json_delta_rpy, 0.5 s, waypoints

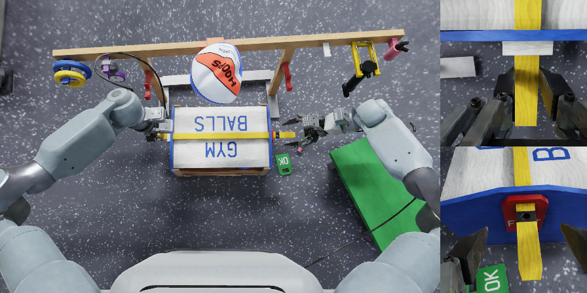R 448 -235 182, -1 76 -65, 100 2 0, 73. L 447 209 169, 0 -16 -99, -100 -2 0, 22. Camera 155 -8 1213, 24 1 -97, 0 -100 -1

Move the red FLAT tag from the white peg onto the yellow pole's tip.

{"right": {"position": {"x": -64.9, "y": -54.6, "z": 22.2}, "rotation": {"roll": -21.8, "pitch": -15.2, "yaw": 18.7}, "grip": 0.39}, "left": {"rotation": {"roll": 0.0, "pitch": 0.0, "yaw": -0.1}, "grip": 0.08}}
